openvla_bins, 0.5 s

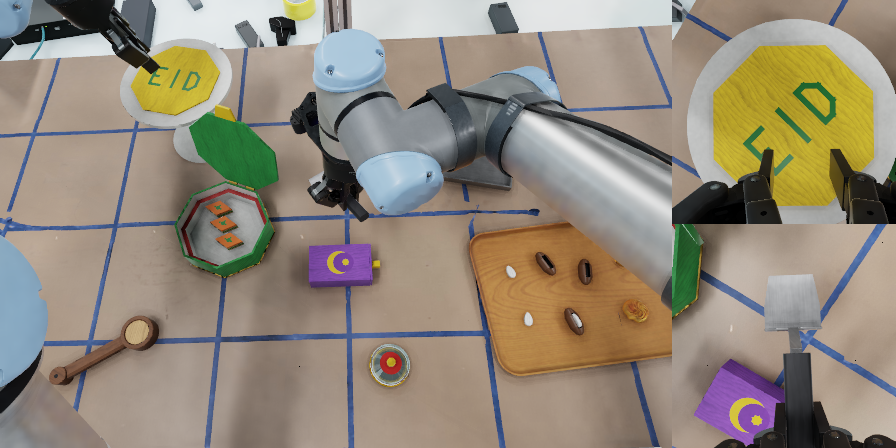R 20 -42 729, 2 42 91, 83 -51 22, 19. L -327 -287 746, 27 27 93, 52 77 -37, 40. Camera 796, -5 -41 -91

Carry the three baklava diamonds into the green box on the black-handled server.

217 92 168 155 99 116 15 128 128 128 128 128 128 116
